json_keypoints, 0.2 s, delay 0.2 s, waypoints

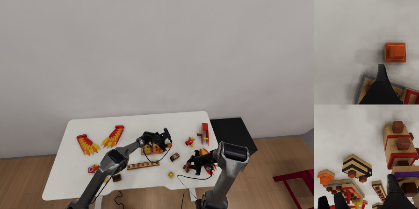R 227 -273 95, 11 52 -85, -98 20 0, 31. L 398 -139 63, 16 -47 -87, -95 -30 -1, 48. Camera -61 -56 1073, 63 -4 -77, -8 -100 -1
{"right": {"points": [214.2, -335.6, 196.9, 251.6, -278.5, 95.1, 202.0, -268.5, 95.0]}, "left": {"points": [378.7, -82.6, 166.7, 365.7, -149.2, 62.1, 430.3, -128.8, 63.0]}}

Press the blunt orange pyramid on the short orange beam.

{"right": {"points": [214.2, -335.0, 196.7, 237.2, -275.4, 94.6, 217.7, -271.3, 94.5]}, "left": {"points": [381.9, -91.8, 158.5, 366.7, -158.8, 54.4, 431.8, -139.5, 54.6]}}
